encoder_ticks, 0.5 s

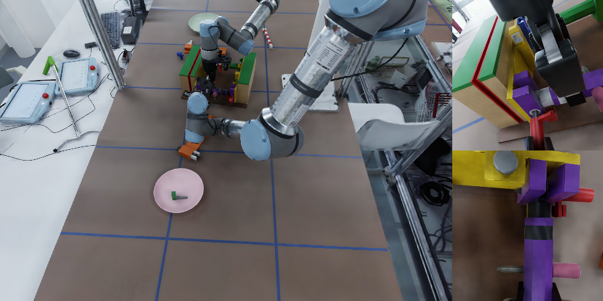R joints 32 -33 67 -72 117 -100, 499 62 64, -2 21 -98, 18 96 20, 31. L joints -42 -129 -52 -187 -122 21, 563 123 69, 15 -76 -63, -89 18 -42, 16. Camera 377 1112 1026, 3 -58 -82, -100 -4 0
2412,1670,2811,1224,3376,909,31,1568,581,1453,-78,656,2292,16

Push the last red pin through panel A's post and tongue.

2412,1670,2811,1224,3376,909,0,1506,438,1670,-103,393,2100,0
